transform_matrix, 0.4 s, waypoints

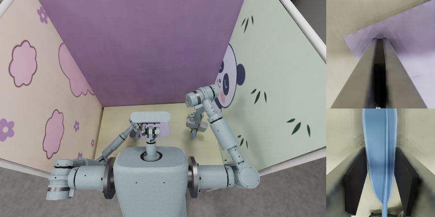R 419 -305 25, 0 -1 -100, 36 93 -1, 28. L 387 149 13, -1 0 -100, 97 -25 -1, 0. Camera -106 -43 1332, 49 -1 -87, -1 -100 0
right matrix: -0.933 0.360 0.002 0.419 0.360 0.933 -0.008 -0.305 -0.004 -0.007 -1.000 0.025; gripper: 0.028
left matrix: 0.254 0.967 -0.006 0.387 0.967 -0.254 -0.001 0.149 -0.003 -0.005 -1.000 0.013; gripper: 0.000

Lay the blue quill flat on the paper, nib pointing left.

right matrix: -0.983 0.184 -0.003 0.423 0.184 0.983 -0.008 -0.274 0.002 -0.009 -1.000 0.064; gripper: 0.022
left matrix: 0.250 0.968 -0.005 0.386 0.968 -0.250 0.003 0.149 0.002 -0.006 -1.000 0.013
